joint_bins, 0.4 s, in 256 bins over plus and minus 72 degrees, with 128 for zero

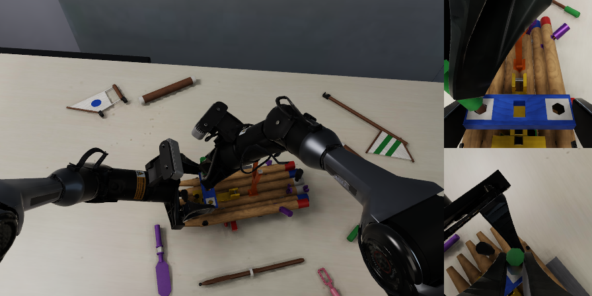R joints 37 115 -80 49 44 -63, 348 37 131, 12 64 -76, 89 -40 -20, 12. L joints -21 102 -42 79 -51 -40, 308 42 94, 26 -83 -50, -95 -31 1, 83. Camera -8 -31 734, 55 6 -83, 10 -99 0

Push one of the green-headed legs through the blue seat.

128 129 131 130 126 125 0 128 128 128 128 128 128 112
